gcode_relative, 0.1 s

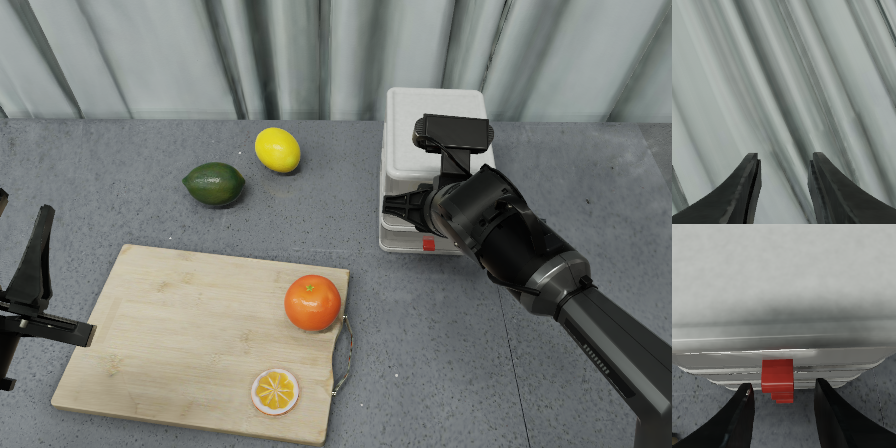R 449 -111 125, 65 -2 -76, -4 -100 -1, 27. L 247 233 348, 90 -21 39, -5 -92 -38, 23. Camera 2 4 653, 62 2 -78, 3 -100 0

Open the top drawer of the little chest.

T1 G91 G1 X0.2 Y0.3 Z0.0 A0.0 B0.0 C0.0 S22.3
T2 G91 G1 X0.0 Y0.0 Z0.0 A0.0 B0.0 C0.0 S24.2
